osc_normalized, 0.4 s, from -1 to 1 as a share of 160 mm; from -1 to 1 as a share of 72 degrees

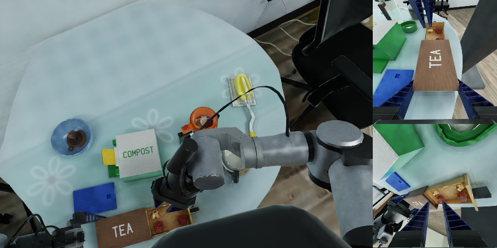R 229 59 63, -13 44 -89, -49 -81 -33, 34. L 195 238 21, 2 -82 -57, -100 -3 0, 92. Camera 148 7 867, 37 -9 -92, -23 -97 0

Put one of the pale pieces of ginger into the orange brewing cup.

[-0.063, 0.061, -0.021, -0.124, -0.163, -0.024, 0.37, 0.000, 0.000, 0.000, 0.000, 0.000, 0.000, -0.53]
